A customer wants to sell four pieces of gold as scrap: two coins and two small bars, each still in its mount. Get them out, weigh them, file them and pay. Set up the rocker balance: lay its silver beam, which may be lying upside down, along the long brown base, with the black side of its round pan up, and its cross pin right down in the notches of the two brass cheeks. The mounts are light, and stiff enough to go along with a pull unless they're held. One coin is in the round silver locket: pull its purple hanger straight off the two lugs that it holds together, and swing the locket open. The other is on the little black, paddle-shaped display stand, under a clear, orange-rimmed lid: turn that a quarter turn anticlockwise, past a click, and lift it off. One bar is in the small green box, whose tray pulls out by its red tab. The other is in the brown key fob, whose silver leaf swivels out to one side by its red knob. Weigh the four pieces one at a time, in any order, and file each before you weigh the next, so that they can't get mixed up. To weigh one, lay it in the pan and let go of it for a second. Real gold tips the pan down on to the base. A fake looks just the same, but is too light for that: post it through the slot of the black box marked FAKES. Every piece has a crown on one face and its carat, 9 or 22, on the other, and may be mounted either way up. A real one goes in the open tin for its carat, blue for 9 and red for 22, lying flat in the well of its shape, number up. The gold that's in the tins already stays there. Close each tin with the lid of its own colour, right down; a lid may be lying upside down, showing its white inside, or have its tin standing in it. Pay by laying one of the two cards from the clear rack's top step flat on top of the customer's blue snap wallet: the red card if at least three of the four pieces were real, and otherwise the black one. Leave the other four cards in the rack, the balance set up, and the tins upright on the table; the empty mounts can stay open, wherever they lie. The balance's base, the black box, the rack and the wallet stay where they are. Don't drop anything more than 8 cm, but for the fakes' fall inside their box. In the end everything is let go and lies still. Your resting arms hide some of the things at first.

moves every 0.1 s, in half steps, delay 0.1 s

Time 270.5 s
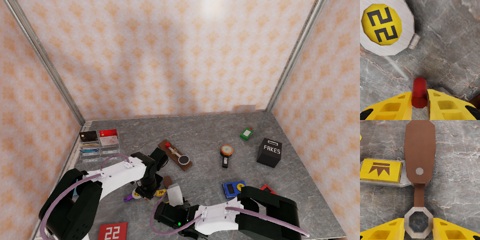C547 R492701317477571566594500533026 L469696322498600500551501586013

L502492492502490498500
L502492492502492498500
L502492494502492498500
L502492494502494498500
L502492498
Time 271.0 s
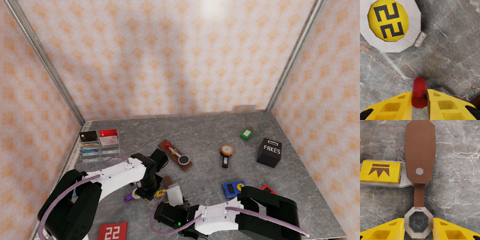C547 R492701317477571566594499534026 L468696321498600500548501588013

L504492498
L504492500
L504492500
L504492502500502498490
L504494500
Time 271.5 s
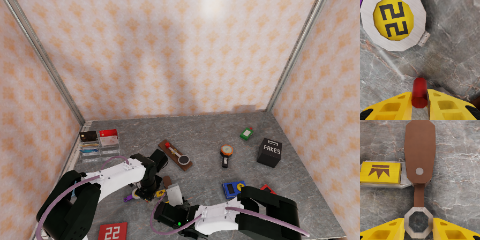C547 R492701317476571566594499534026 L468696321498600500547501589013

R504502498 L504494500500502498504
R504502498 L504494500
R504502498 L504494500
R504502500 L504496500500502498490
R504502500 L504496500
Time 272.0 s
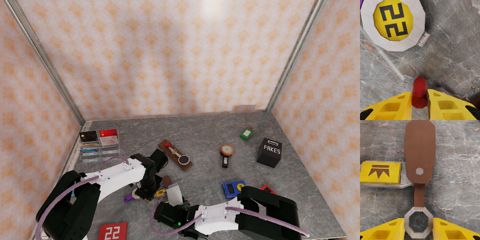C547 R491700317476571566594500534026 L468696321498600501547500589013

R504502498 L504496500500502498504
R504502498 L504496500
R504502498 L502496500
R504502498 L502496500500502500490
R504502498
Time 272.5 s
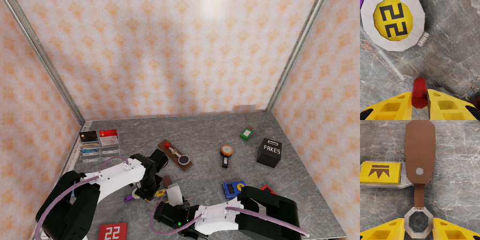C547 R491700317476571567594500534026 L468696321498600501547500588013

R504502498 L502498500500502500504
R504502498
R504502498
R504502498 L502498500498502500490
R504502498498500496530 L502498500498502500533
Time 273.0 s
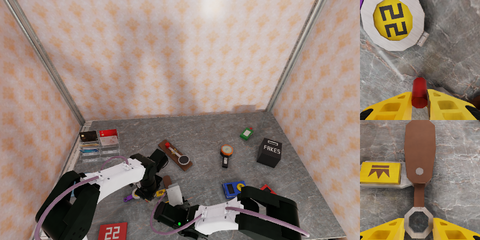C547 R491700317476571567594500533026 L468696322498600501547500588013

R504502498498498496530 L502498500498500500534
R502502498498498498520 L498502500498498500524
L488510499498496504500
L486512499498496504500
L488512499498496504500
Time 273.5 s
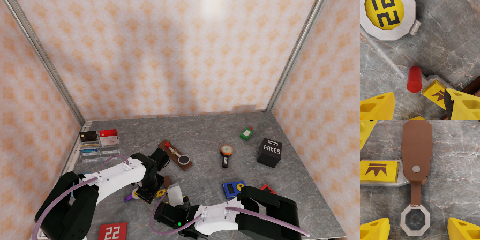C547 R492701317478572566594499533054 L471694321501600501549499587046

R500490492 L488500497
R503482484 L490488498
R505456476500498500476 L482468501498494504500
R505432470500498502476 L475450511500492502500
R499434478500488500487 L451448526502484500500
R494448492500478498500 L428456533504480500500
R496470500498474496500 L427472529502480502500
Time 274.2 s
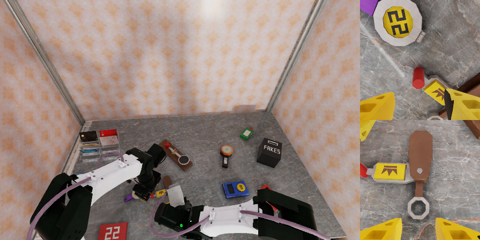C547 R493691313474571565593499537031 L464688324500600500543500590046

R492482502496464492500 L427480529500482502500
R494484508494456490500 L426482531500482502500
R494488504496462492500 L443484527502486500500
R490488504496456494500 L449484526502488500500
R486490501494450494500 L453486524502490500500
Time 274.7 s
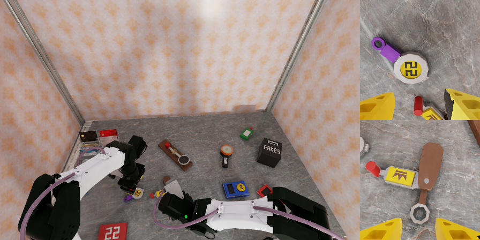C547 R492688315466574558583495555031 L451686328499600499531501595046

R484488507494444494500 L455484526504490500500
R480486507496442496500 L459488524504490500500
R474484505496438496500 L475492515
R468480504496436498500 L488494509
R464478506496434500500 L494494508
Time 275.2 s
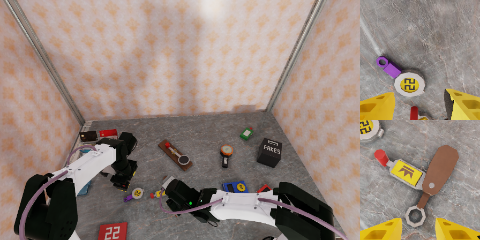C547 R491688318457580542563493578031 L445684331499600499525501597046

R466484504494434498500 L496494508
R472496501494434494500 L496494508
R474510497492434492500 L496494508
R480522495490434490500 L496496508
R482524493488434489500 L496498504
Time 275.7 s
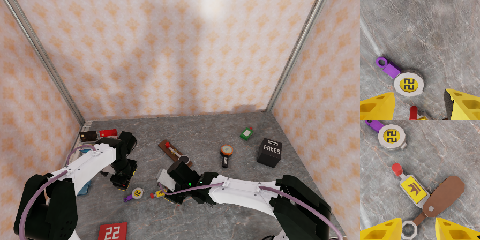C547 R487684323448581525533492594031 L444684332500600500525500597046

R482522495488434489500
R482522495488434491500
R484526493488436491500
R488530489488442491500
R493530486486450493500
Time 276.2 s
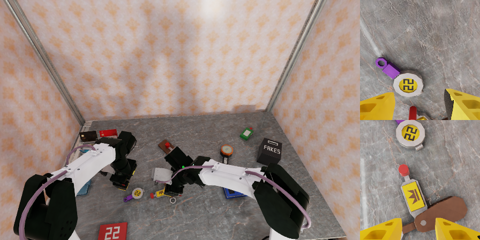C547 R483686326448585506499493600031 L444684332500600500525500597046

R495530484486456493500
R497530486486460495500
R497532488486462495500
R499530486486468497500
R501526484486476497500
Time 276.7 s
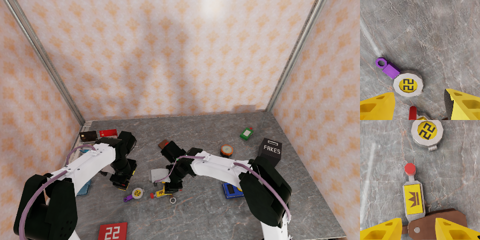C547 R482688327452587495479495598031 L444684332500600500525500597046

R503522482488484499500
R501518484488490501500
R501518486488494501500
R501518488488496501500
R500516490490496502500
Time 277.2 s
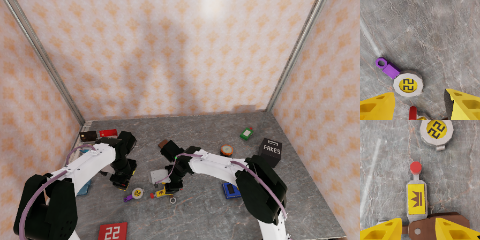C547 R482689326453587489472497596031 L444684332500600500525500597046

R498510492492498502500
R498502496
hold
hold
hold
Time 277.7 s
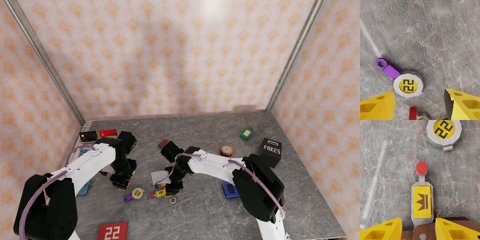C547 R482691325452587485471500596031 L444684332499600500525500597046

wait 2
R494514502
R488524501498498498500
R488524501
R486522497
R486516493
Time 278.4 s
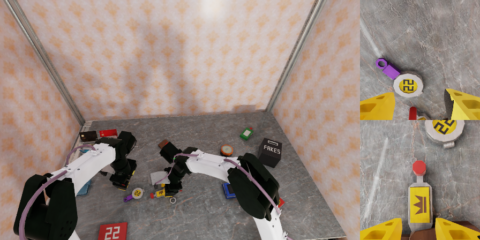C547 R481695326454587484471503596031 L444684332499600500525500597046

R484514495
R482516497
R480516497
R478514495
R476512493
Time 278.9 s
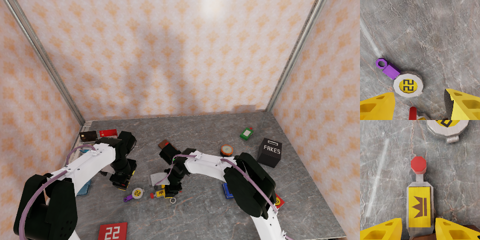C547 R481698326455587483471504596031 L444684332499600500525500597046

R476514493
R478512491
R482508491
R484506491
R486504491
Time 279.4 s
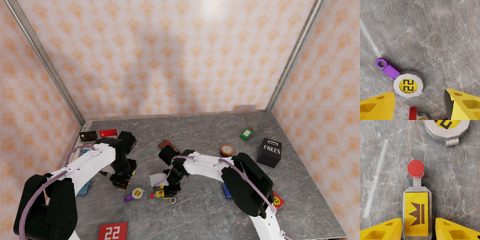C547 R480699326454587483470503595031 L444684332499600500525500597046

R486504491
R486504491
R488504491
R496506496
R502506498
